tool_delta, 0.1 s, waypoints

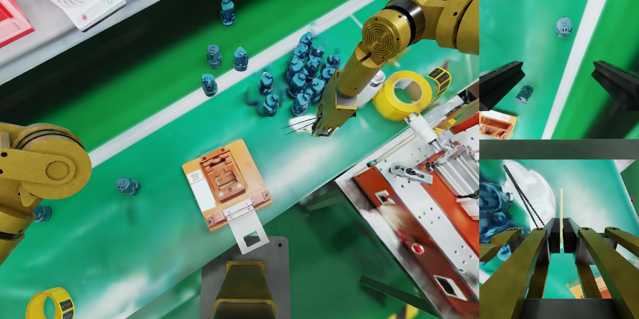R 191 701 259, 0 100 0, -8 0 -100, 4. L -499 585 85, -1 100 1, -76 -2 64, 91. Camera 766, -2 97 25, 100 2 0

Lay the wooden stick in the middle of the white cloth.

R519478502500499471496 L500500500500500500500
